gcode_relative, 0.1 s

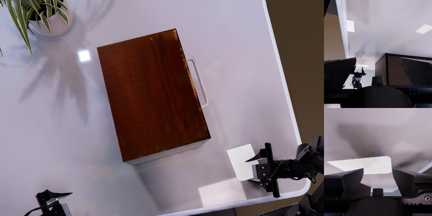R 134 -274 12, 14 69 -71, -98 18 -3, 60. L 165 301 96, 19 -72 -67, 97 26 -1, 90. Camera 196 23 917, 24 -6 -97, -25 -97 0

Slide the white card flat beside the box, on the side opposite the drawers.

T1 G91 G1 X2.1 Y0.8 Z0.4 A0.2 B-0.1 C-0.4 S60.4
